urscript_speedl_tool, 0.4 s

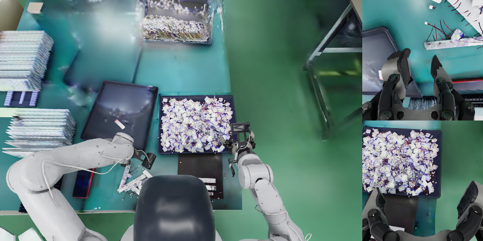R 232 998 376, -10 56 82, 99 2 11, 121. L -231 1147 315, -3 99 10, -37 9 -92, 30. Camera 1220, 0 91 41, 100 0 0

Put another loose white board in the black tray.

speedl(in_tool([0.000, 0.000, 0.000, 0.00, 0.00, 0.00]), a=5) # right
rq_move(0) # right
speedl(in_tool([0.099, 0.104, 0.003, -0.11, 0.08, -0.23]), a=5) # left
rq_move(190) # left
